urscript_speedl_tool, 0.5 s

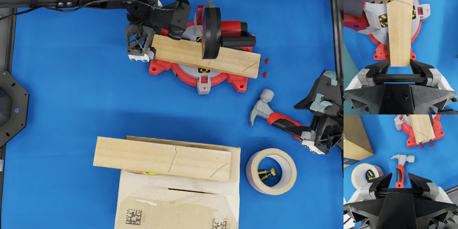R 300 707 154, -45 87 21, 45 2 89, 53. L -38 725 351, 27 96 -6, -20 0 -98, 60. Camera 784, 1 97 23, 100 -1 0

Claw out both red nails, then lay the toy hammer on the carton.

speedl(in_tool([-0.015, 0.000, 0.030, 0.00, 0.00, 0.02]), a=5) # right
rq_move(53) # right
speedl(in_tool([0.000, 0.000, 0.000, 0.00, 0.00, 0.00]), a=5) # left
rq_move(85) # left
